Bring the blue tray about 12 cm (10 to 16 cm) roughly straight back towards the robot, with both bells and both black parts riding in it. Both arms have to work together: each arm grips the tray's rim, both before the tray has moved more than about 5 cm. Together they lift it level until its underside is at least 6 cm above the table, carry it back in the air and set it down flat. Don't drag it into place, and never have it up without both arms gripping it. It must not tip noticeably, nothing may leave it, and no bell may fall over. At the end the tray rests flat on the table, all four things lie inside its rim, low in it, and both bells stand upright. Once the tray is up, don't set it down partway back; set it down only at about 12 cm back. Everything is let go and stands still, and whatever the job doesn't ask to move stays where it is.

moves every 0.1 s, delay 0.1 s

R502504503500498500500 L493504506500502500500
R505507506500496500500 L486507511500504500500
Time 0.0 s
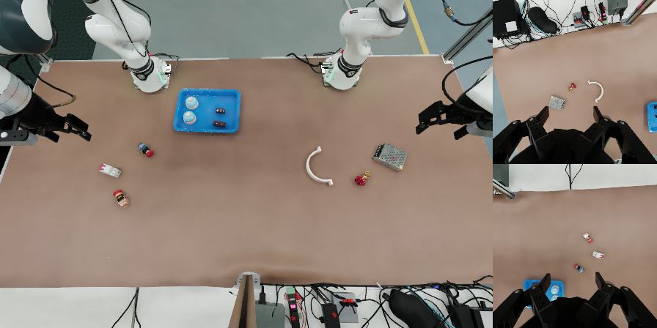C570 R372649322502600497400502500089e364597442 L618640316500600495402501519090e624597436

R509513512500493500500 L475513521500507500500
R513517516500490500500 L466515529499509500500
R517522523499487500493 L457519541499512500493
R520525529499485500493 L451522550499515500493
R522528535498483500490 L445527558498517500490
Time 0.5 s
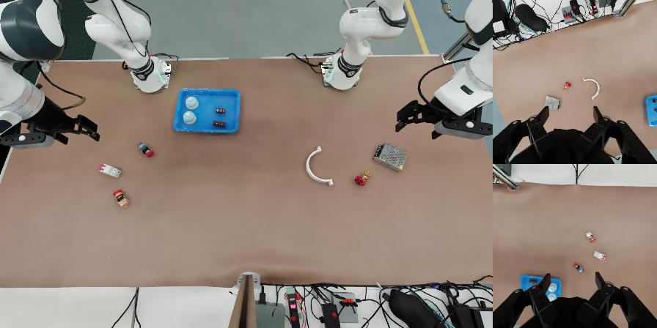C570 R376656325502600499401502488082e365596445 L605647323500600497404500529083e622595443

R523530539498481500500 L442530563498518500500
R523532541498481500493 L440533565498518500493
R523533542498480500500 L440534566499519500500
R523533542498480500493 L440535565499519501492
R523533541498480499500 L440535563499519502500
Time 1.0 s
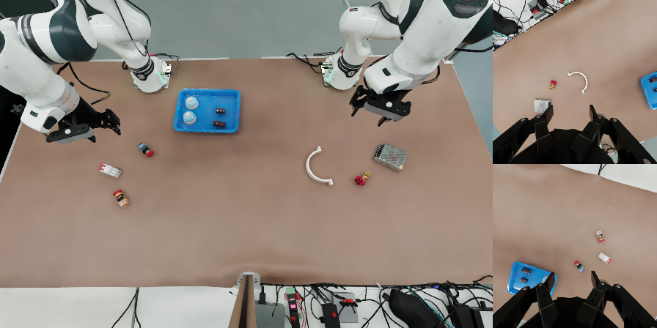C570 R385669336501600499406501465075e365594454 L581659344501600498413502550075e621593457

R523533540498481499492 L441535561498519502492
R523533539498481499500 L441535560498519502500
R523534538498481499493 L442535560498518502493
R523534538499480498500 L442534559499518502500
R523534537499480498493 L442534558499518502493
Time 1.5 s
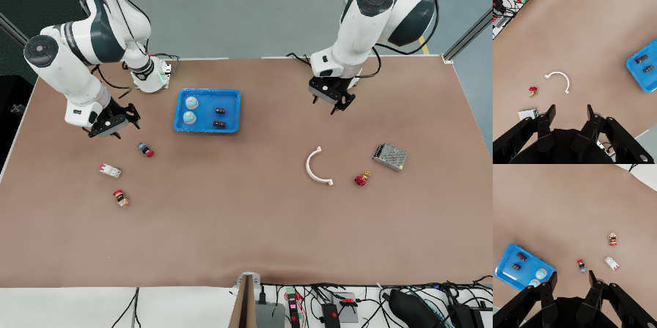C570 R393683347500600500418500443064e366593461 L557674365501600498427502568064e621592466

R523533537499481498500 L442534556499518502500
R524533536498481498493 L442534555499518502493
R524533536498481498500 L441535555500518502500
R524533536498481497493 L440536553500518502492
R523533536499481497500 L438539551501518502500
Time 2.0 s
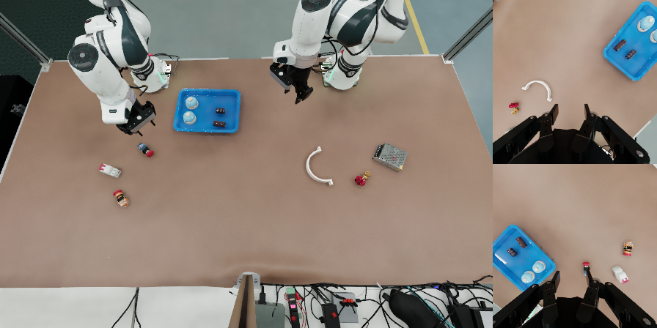C570 R402697357499600500435499424056e366593465 L534687387501600497445503584056e619593468

R522533536499481497493 L436541550502517502492
R521534535499481498500 L435543549502517501500
R521534534499481498492 L434545548502516501493
R521534533499481498495 L434545546501517500500
R521535532499481497495 L433545545501517500500
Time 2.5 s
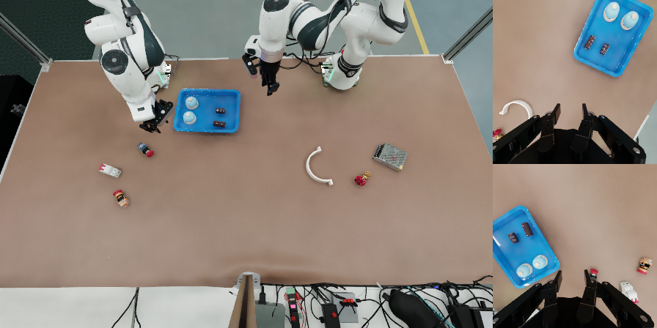C570 R409711368498600501455500411044e366593466 L513703407499600498466502594045e611594461

R522536531499481497500 L430544544501517500500
R522538530499481498500 L429544544502517500500
R522540529500481498500 L427546544502517500500
R522542527501481498500 L427548544503516500500
R521543526501481498500 L427550544503516500500
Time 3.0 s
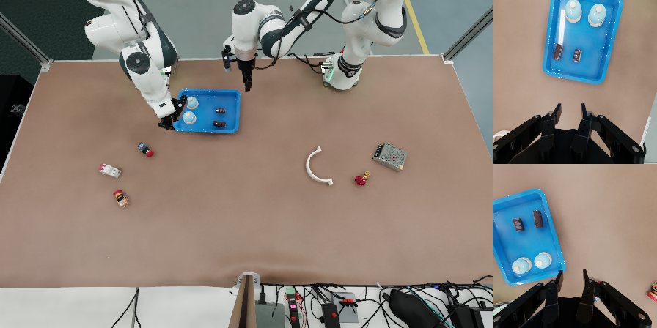C570 R417725378498600499478499402043e368593465 L491720426500600498490502599045e596601447

R520543524501483498500 L429551543503514500500
R519543523501485499500 L431551541502512501500
R517539520500490499500 L437548534501507501500
R514535517500494499500 L443544529500503501500
R511529513500497499500 L452536522
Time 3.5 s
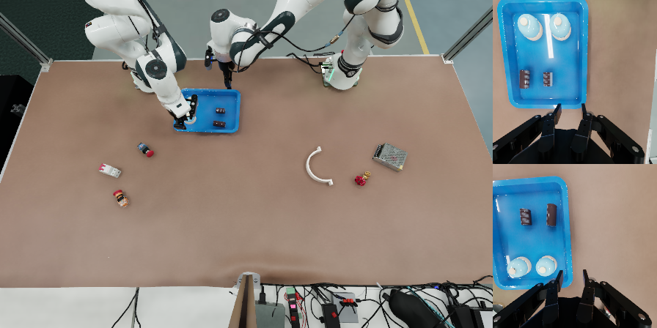C570 R423740386500600501494501400043e372594457 L471738443501600501505499600045e577614437

R508524510 L459528516
R506517507 L469519509
R504512506 L476512504
R502507504 L483505500
R501503503 L488501497
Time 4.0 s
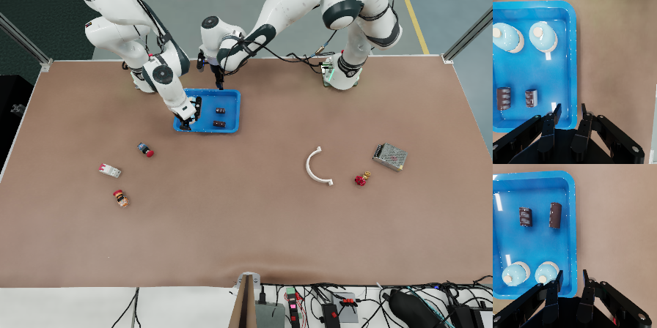C570 R425746389501600502496502400043e375595451 L462747449500600502505498600045e567624436

R501501502 L491499496
R501501502 L492498496
R501501502 L493499497
R501501502 L494499497
R500501503 L495500498
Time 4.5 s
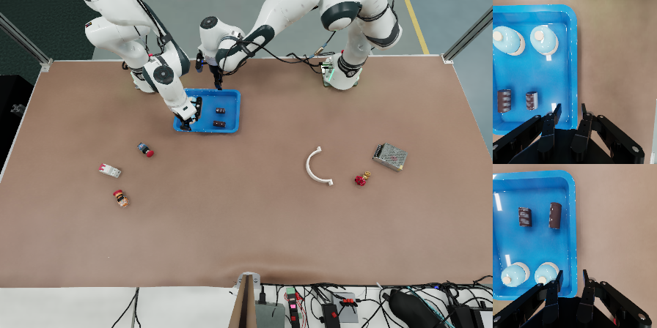C570 R426746389500600501496501400043e375595451 L460747448499600501505499600045e566625436

R500501502 L497500499
hold
hold
hold
hold
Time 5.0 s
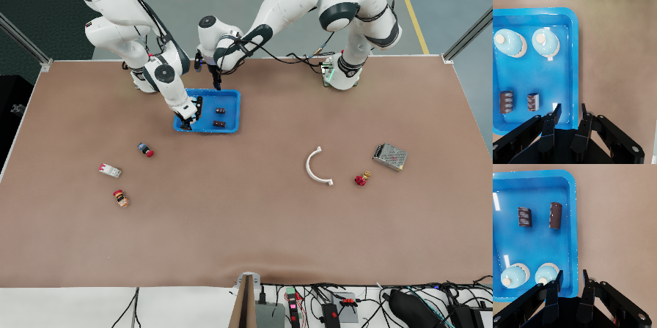C570 R426747389500600500496500400043e375596451 L459747448500600500504500600045e565626437

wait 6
R501505500 L503506501
R504512501 L506513502
R505522501 L507522503
R506531502 L508530504
R506536503 L506533504
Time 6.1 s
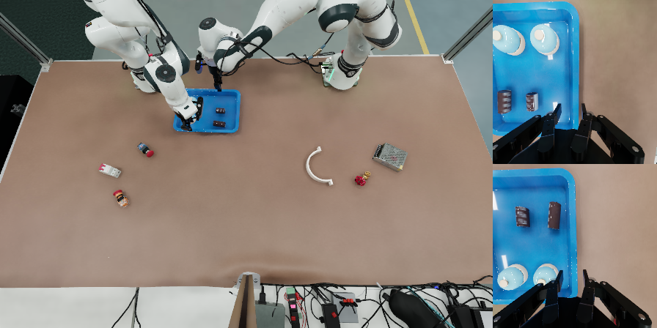C570 R426749389500600499496499400043e376596448 L461751448501600499504501600045e564627436

R504537502 L503533504
R503531500 L501527503
R502525498 L500521503
R502517496 L499513502
R503512495 L498508502
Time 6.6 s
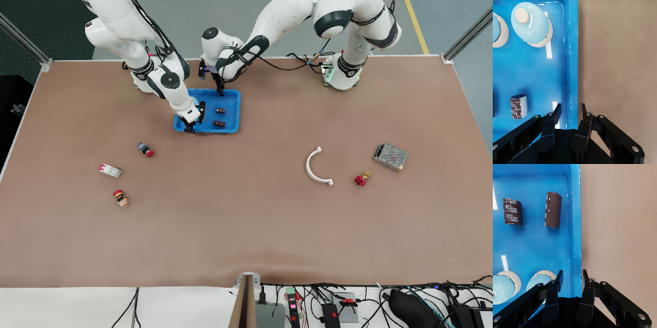C570 R426759391500600500496500400043e379599439 L462761448502600500504500600045e562631436

R504508494 L497504502
R504506495 L497503502
R504505495 L497502502
R504504495 L497502501
R504504495 L497502501
R504504495 L497502501
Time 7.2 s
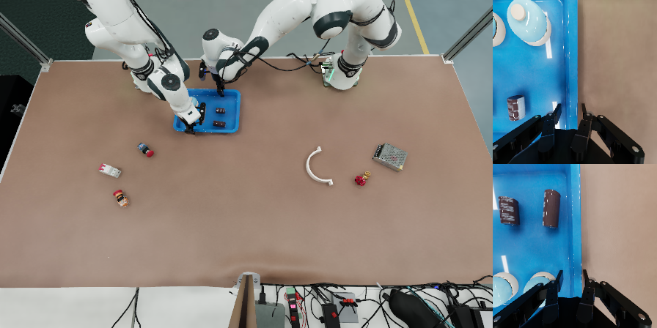C570 R427760391500600500496500400043e380600437 L462761448502600500504500600045e561632436

R503505496 L499502502
R502504498 L500502502
R501503499 L502501501
L502500500
L502499500
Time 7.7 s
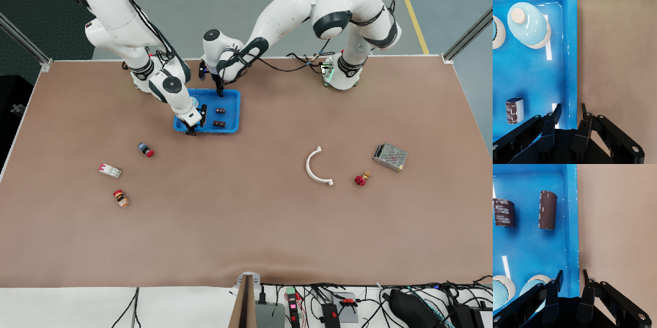C570 R428762390500600501496501400043e381601435 L461762449500600500504500600045e561632436

R499498501 L502499500
R498498501 L501498500
R498498501 L501498499
R498498501 L501498499
R498498501 L501498499
R498498501 L501498499
R498498501 L501498499
R498498501500501501460 L501498499500501500460
R498498501500501501460 L501498499500501500460
R499498501499500501460 L501498499500501500460
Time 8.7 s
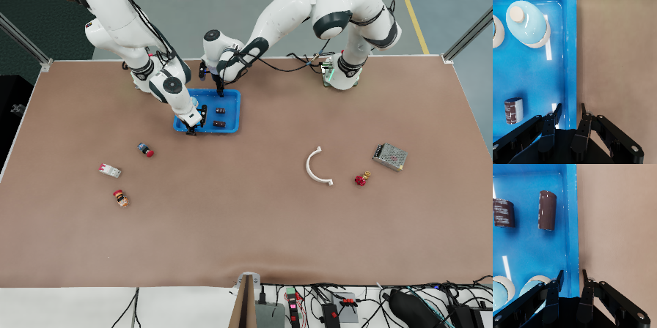C570 R427762390500600501495501400028e381601435 L461762449500600500504500600026e561632436

R499498500499500500472 L501498500500500500474
R500498500499500500472 L501498500501500500474
R500498501500499500472 L501498500501500500474
R500498501 L501498500
R500498501 L501498500
R500498501 L501498500
R500498501 L501498500
R500495501 L501495500
R500492501 L501491500
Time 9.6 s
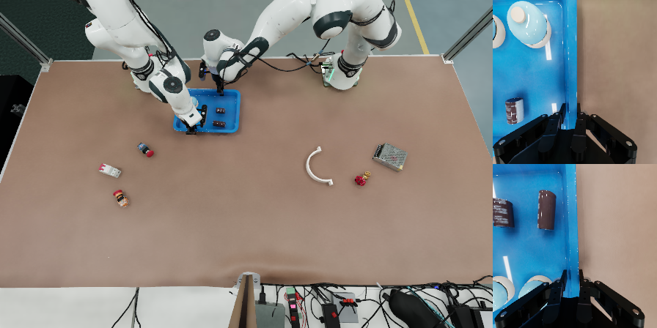C570 R427761389500600500495500400028e381601437 L461762449500600500505500600026e562631436

R500483501 L501482501
R500475502 L502474501
R500465502 L502464501
R500458501 L503457501
R499457501 L503456500
